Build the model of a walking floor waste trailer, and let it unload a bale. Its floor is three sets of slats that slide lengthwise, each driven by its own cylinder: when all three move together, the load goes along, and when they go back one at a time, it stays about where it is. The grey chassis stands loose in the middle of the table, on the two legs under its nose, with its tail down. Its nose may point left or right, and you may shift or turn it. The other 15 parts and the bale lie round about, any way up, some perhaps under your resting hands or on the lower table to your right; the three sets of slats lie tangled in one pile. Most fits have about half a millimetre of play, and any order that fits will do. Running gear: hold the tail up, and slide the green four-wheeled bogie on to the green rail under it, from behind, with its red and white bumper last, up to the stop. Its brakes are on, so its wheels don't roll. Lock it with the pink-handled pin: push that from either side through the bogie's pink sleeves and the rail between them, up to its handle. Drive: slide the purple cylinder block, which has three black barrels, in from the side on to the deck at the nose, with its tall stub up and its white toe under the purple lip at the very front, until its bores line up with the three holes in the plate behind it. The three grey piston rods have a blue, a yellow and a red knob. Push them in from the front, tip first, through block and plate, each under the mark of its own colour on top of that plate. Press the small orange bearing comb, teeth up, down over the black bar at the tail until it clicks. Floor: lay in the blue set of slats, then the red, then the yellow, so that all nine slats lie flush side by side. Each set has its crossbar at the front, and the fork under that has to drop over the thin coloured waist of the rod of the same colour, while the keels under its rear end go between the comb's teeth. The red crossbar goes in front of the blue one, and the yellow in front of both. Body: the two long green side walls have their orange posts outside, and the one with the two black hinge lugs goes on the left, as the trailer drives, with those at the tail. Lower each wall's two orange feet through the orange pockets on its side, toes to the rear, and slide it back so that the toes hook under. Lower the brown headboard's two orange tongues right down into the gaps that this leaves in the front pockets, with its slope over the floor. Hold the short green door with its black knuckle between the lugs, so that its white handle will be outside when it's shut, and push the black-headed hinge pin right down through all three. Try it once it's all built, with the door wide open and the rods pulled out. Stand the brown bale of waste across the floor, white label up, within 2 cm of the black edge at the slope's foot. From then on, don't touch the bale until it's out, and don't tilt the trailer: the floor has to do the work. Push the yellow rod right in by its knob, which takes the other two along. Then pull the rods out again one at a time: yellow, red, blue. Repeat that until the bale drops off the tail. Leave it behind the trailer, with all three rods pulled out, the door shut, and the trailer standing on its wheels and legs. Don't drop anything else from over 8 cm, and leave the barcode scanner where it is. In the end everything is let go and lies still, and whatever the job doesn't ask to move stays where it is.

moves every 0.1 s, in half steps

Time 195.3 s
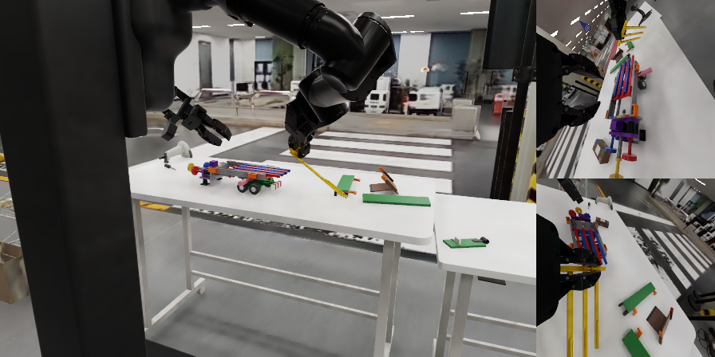C516 R522564557497572569566553448012e537496432 L463560588577559524443547568061e335498553

R442430558498496559490 L565436426510532447526
R440434555498496559490 L548440420511532452523e488528468
R436436552500496558490 L542442414512534453512e495532468
R433442545500496558490 L539452425510528462506
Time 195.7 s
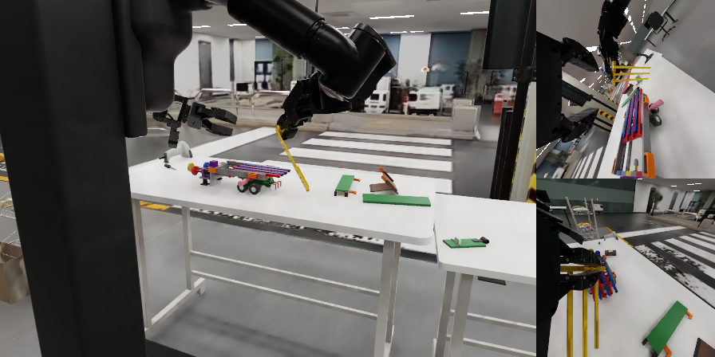C516 R508551567464564568539576448012e537501441 L474546572596526506480553582087e334503548

R434446542500498558490 L538464440508524470500
R437454535502500550490 L542486461504514484500
R438460528501498541490 L546502484
R445470517501498525490 L529506494
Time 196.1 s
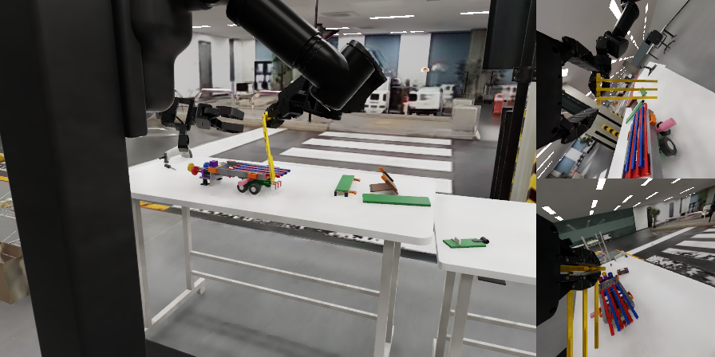C516 R496542573445550568513585448012e534506447 L482542565599516499493553585088e339508548

R452478513501498509490 L509504499
R470488504 L498506501
R482494501 L499504498
R496500500 L499506498
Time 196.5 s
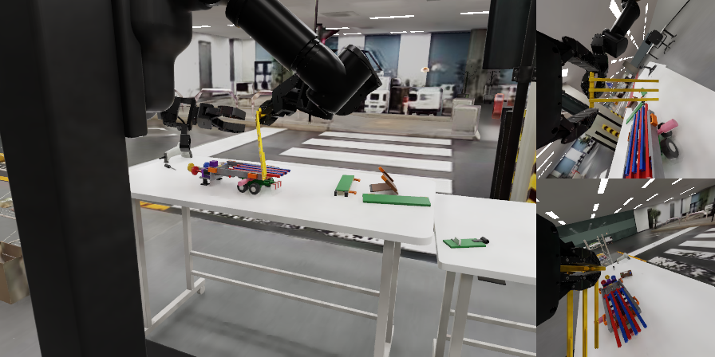C516 R492540574444548567511585448012e533508449 L483543565599516499492553585088e340508548

L499504498
R496498500
R496498500
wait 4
L516506500
L527510498
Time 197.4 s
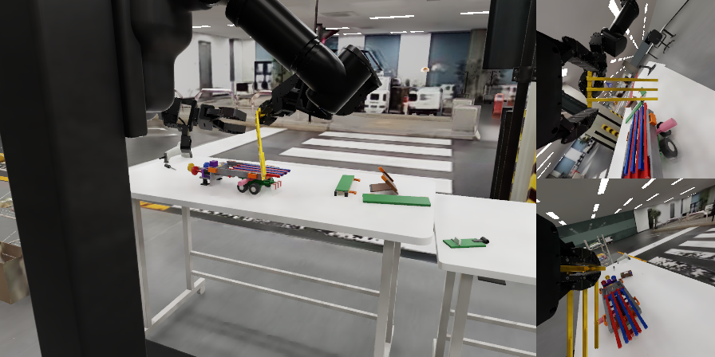C516 R491540574444548567511585448012e533508449 L484544565599516499492553585088e341509548

L531508498498500501500
L524506502
L520500502
L517502501
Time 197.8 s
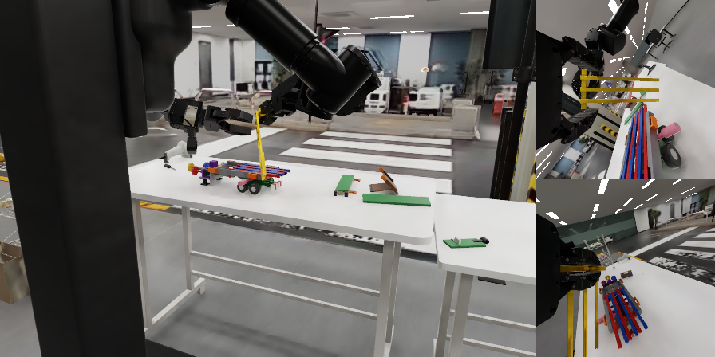C516 R491540574444548567511585449012e533508449 L489545565599517499492553584088e345511548

L517502501
L514500501
L514500501
L514500501
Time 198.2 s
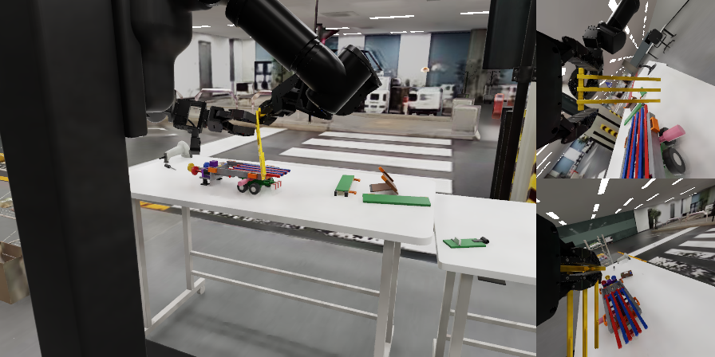C516 R491540574444548567511585449012e533508449 L492545565599517499492553584088e347512549

L510500501500500500460
L504500502500500500460
L503500501500500500460
L503498501500500500460
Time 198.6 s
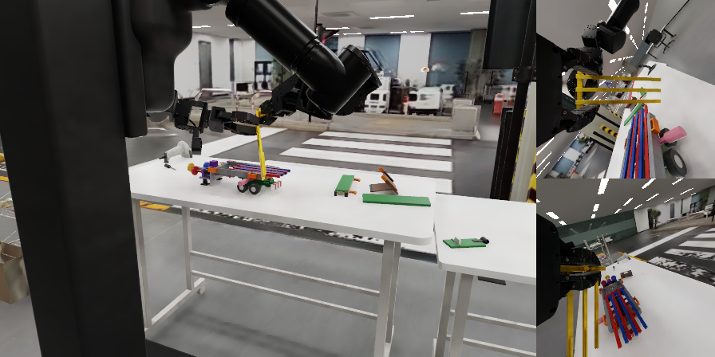C516 R491540574444548567511585448012e533508449 L492546565599517499492553584069e348512549

L503498501500500500460
L503498501500500500460
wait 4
R499500498500500500516
R499500498500500500516
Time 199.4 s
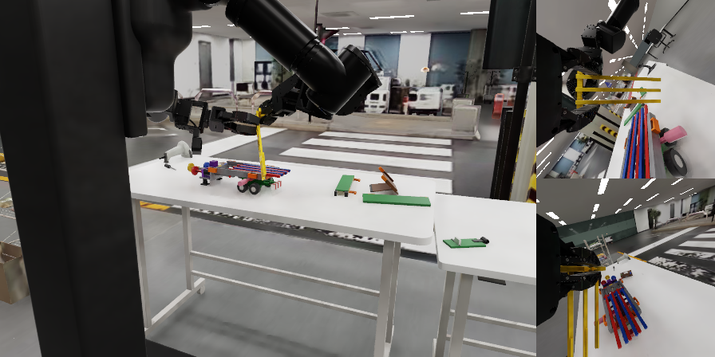C516 R491540575444548567511585449017e533508449 L492546565598517499492553584069e348512549

R499500498500500500514
R502504499500502500506 L501496502
R502504499 L501496502
R502504499 L501496502
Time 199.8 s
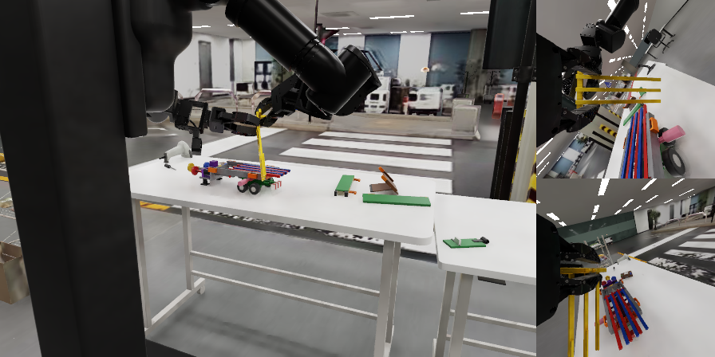C516 R491540574444547568510585449026e533508448 L492546565598518499492553584069e348512549

L501496502
hold
R516490484
R528480469
R522482475
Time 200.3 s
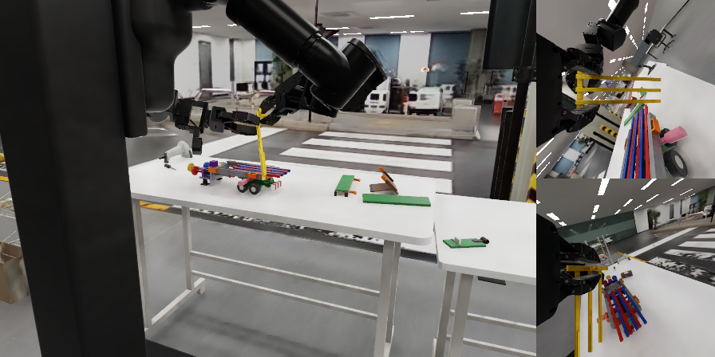C516 R494538571444548568511585449026e535505445 L493546565599517499492553584069e349512549

R518484480
R517482478
R523482479
R518486483
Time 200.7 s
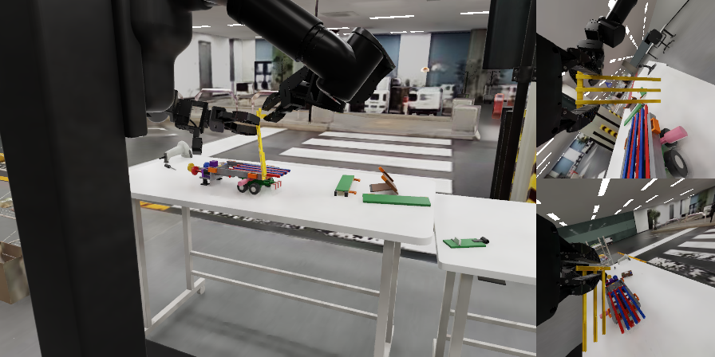C516 R497535567444548568511585449026e537501441 L493546565599517499492553584069e349512549

R510492489
R507492491
R508490490
R511490491
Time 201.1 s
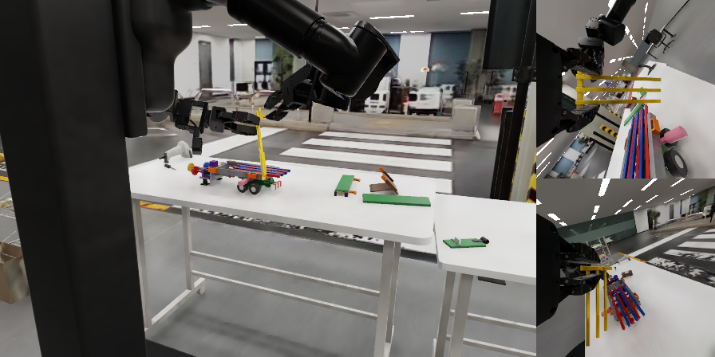C516 R499533564444548568511585449026e538499439 L493546565599517499492553584069e349512549

R511492491
R508492490e498500492
R508492493e496504493
R503494498
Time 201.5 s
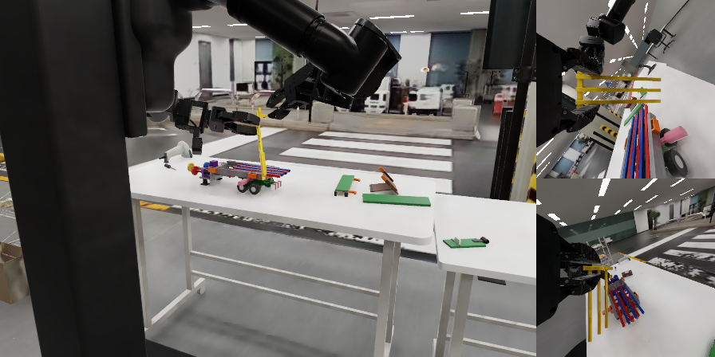C516 R501532563444548568511585449026e538498437 L493546565599517499492553584069e348512549

R503496501
hold
hold
L477484504497498502490
L455468511495494503490
